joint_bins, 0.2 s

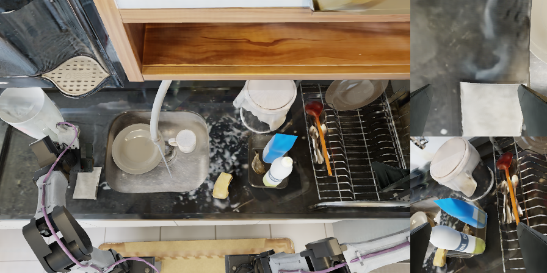R joints -75 105 122 -84 -74 -34, 235 -510 543, 96 14 -25, -1 -85 -53, 87. L joints 29 99 61 -19 17 27, 365 392 237, 60 -1 -80, -5 -100 -3, 86. Camera 35 -47 1291, 36 -1 -93, -2 -100 0

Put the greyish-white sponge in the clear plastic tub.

128 128 128 128 128 128 254 129 128 128 128 129 128 255
